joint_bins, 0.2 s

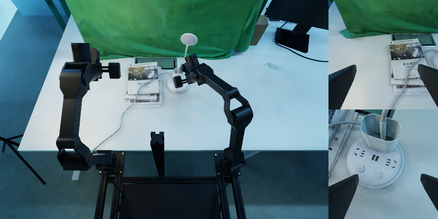R joints 24 114 91 -34 3 4, 464 -103 102, 51 17 -85, 32 -95 0, 86. L joints -1 76 94 -59 -1 0, 352 294 335, 75 0 -66, -1 -100 -1, 86. Camera -149 26 908, 46 0 -89, 0 -100 0

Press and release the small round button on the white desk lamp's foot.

133 139 130 132 129 129 255 128 128 128 128 128 128 255
